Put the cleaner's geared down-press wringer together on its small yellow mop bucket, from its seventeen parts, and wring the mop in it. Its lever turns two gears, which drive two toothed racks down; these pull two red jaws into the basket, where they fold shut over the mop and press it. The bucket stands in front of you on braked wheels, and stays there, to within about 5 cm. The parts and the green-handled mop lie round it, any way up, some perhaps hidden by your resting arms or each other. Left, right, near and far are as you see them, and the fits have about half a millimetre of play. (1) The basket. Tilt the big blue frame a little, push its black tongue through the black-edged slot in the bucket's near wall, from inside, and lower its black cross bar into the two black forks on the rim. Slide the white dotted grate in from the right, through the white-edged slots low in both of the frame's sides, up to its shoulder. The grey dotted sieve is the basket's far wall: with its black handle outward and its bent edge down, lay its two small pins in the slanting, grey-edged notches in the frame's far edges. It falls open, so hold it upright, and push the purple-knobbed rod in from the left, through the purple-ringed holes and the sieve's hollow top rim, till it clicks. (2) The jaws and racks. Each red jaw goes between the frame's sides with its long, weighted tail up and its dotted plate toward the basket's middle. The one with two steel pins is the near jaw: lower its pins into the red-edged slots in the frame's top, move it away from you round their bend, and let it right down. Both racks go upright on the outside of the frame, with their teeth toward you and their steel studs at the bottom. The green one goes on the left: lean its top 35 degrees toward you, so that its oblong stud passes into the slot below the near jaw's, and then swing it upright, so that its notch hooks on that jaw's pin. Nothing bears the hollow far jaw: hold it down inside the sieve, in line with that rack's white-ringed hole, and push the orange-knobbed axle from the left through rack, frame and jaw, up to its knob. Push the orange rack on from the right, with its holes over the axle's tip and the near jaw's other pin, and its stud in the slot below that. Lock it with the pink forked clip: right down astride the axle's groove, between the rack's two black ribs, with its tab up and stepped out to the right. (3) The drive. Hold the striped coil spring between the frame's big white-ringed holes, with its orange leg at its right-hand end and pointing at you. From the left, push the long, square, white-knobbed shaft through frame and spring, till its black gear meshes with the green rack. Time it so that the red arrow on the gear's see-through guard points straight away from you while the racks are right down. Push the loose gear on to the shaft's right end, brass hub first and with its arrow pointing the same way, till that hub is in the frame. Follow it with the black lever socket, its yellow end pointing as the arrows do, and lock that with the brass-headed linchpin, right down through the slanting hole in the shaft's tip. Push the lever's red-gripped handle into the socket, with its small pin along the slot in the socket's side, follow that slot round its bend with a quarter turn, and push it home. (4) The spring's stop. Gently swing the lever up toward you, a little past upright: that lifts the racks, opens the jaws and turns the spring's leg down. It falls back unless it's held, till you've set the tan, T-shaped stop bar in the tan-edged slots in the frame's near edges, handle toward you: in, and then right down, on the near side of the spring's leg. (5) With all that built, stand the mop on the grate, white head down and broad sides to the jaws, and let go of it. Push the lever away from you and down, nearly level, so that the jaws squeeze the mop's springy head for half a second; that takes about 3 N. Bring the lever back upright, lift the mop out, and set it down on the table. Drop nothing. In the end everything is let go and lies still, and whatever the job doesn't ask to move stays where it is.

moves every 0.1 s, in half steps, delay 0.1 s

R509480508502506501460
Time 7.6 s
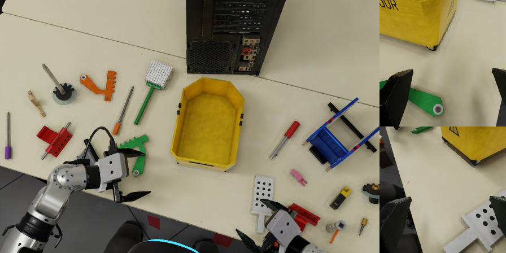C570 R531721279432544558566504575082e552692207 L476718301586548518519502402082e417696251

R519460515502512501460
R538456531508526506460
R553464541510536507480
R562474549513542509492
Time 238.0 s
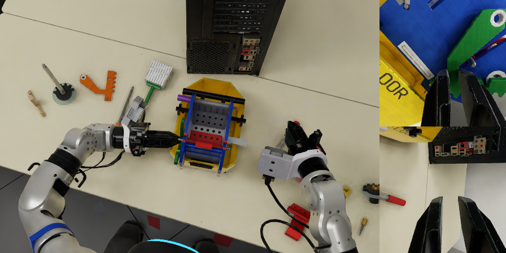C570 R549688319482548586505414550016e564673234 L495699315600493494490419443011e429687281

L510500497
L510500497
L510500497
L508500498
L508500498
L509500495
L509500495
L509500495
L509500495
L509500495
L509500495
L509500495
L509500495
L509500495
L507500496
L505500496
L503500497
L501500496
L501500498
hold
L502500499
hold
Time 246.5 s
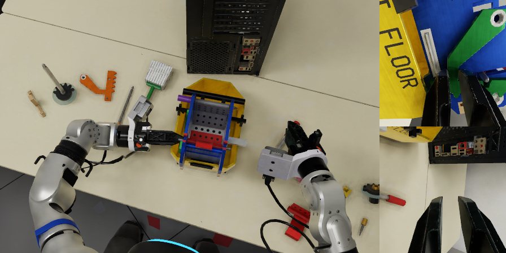C570 R549688319482548586505414550016e564673234 L497702316600496495496401484011e435686285

L500504508474500505491
L500504508479500506491
L502504506488498503491
L501502504
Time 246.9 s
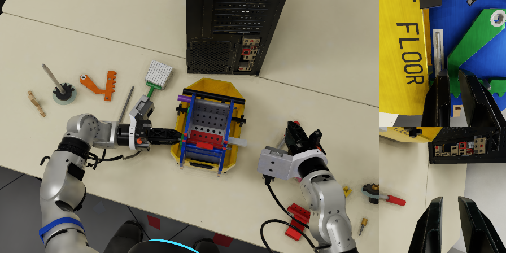C570 R549688319482548586505414550016e564673234 L497703317600498495498400500011e438687286

hold
hold
hold
hold
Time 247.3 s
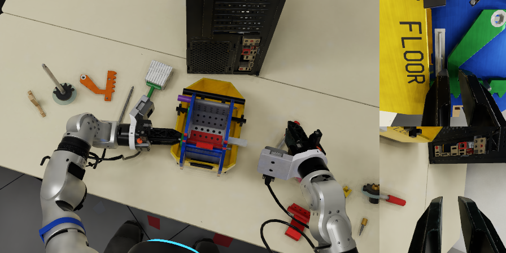C570 R549688319482548586505414550016e564673234 L497703317600499495499400502011e439686286

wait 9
L501502502
L501502502502500499491
L501502502502500499514
hold
L498502501500500500496
L498512499500500506491
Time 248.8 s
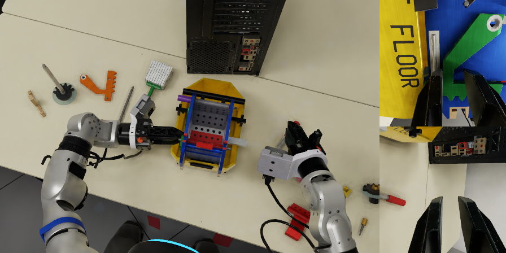C570 R549688319482548586505414550016e564673234 L497702317600497495497400501019e439686287

L498506499
hold
hold
hold
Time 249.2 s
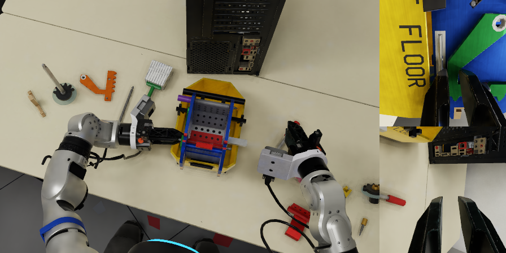C570 R549688319482548586505414550016e564673234 L497703317600499495499400501012e439686287

L498498501500500500507
L498496501500500500507
hold
L498500501
L490500501
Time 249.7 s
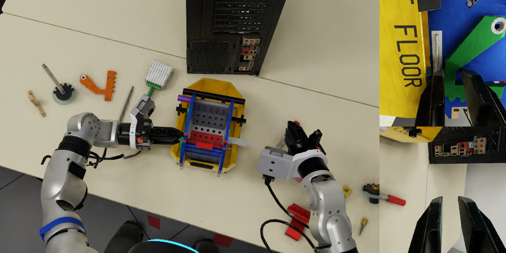C570 R549688319482548586505414550016e564673234 L497703317600498495498400501018e439686286

L482500501
L482500501
L484500502
L484500502
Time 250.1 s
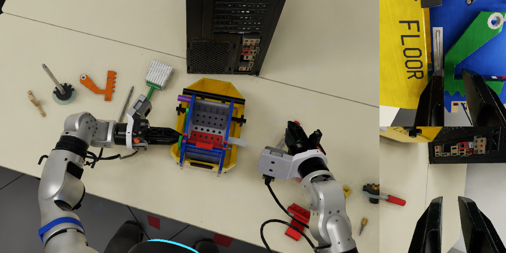C570 R549688319482548586505414550016e564673234 L495703317600499494499400501018e438686286

L480500504
L480498504
L483498505
L489496505
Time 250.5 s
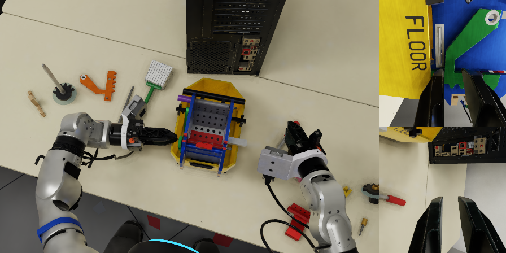C570 R549688319482548586505414550016e564673234 L492703317600499494499400501018e437685286

L493498504
L495498504
L495498504
L497498503
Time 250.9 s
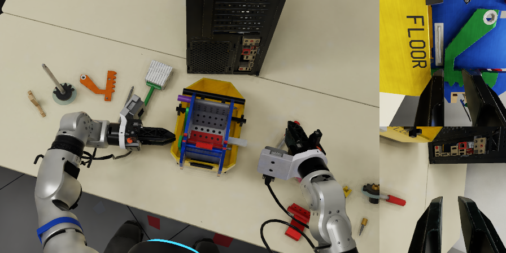C570 R549688319482548586505414550016e564673234 L492703317600499494499400502018e437685286

L497498505
L497498503
hold
hold
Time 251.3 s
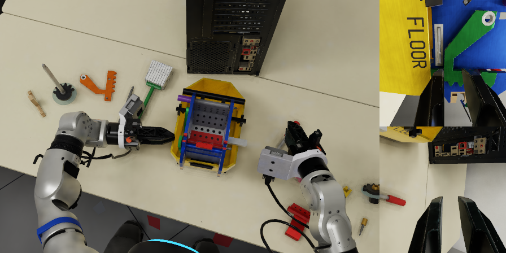C570 R549688319482548586505414550016e564673234 L491703317600499495499400501018e437684286

hold
hold
R494516493505500517538 L480500502502500501500
R488532489511502532538 L460500505503500503500
R484538486516502543524 L461508509513496515500
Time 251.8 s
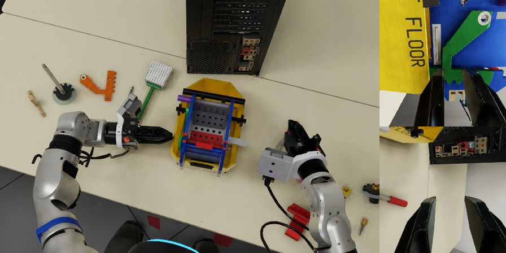C570 R549691318480547586509413549039e564674233 L489702318600499495499400500018e436684286

R482530488519502545506 L473512514522494525500
R486526481517504545500 L483506515529494527500
R492528473513506544500 L490500517528496525500
R499524461506510544500 L491500519528496525500
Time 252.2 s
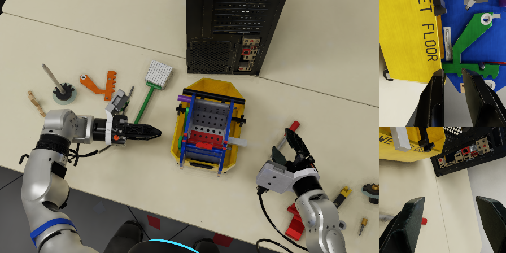C570 R547699315472533590534415542053e562681226 L483704320599515498515402487018e432681285

R503520451500512546500 L491502519529496527500
R508514441494514543500 L491500521530498527500
R511508435489516543500 L491500521530498527500
R514504432486518539500 L490500524529498527500
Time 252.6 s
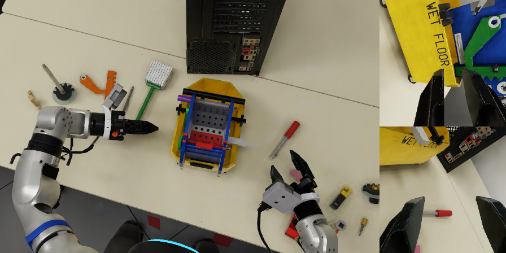C570 R549705305473529592558429540053e561683217 L481706323595532504532410471018e429679284

R514500434486520539500 L489500526529498529500
R512500438490524536500 L487500527530498531500
R511502443491528534500 L487498529530498531500
R507504450492530531500 L485498529530498531500
